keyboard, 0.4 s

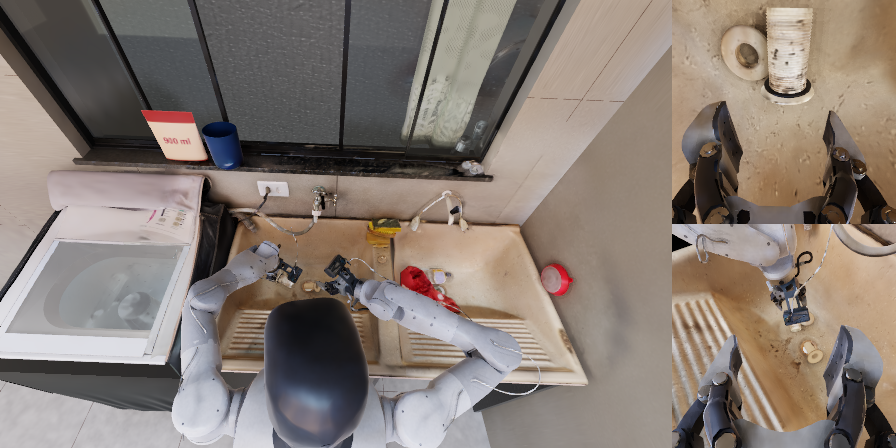R -15 900 505, -77 34 53, 57 0 82, 77. L -231 1201 676, 7 97 22, -43 23 -87, 74. Camera 1292, 2 78 63, 100 -3 0

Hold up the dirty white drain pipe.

R> x1 L> a2 f6 k1 e1 j2 x1
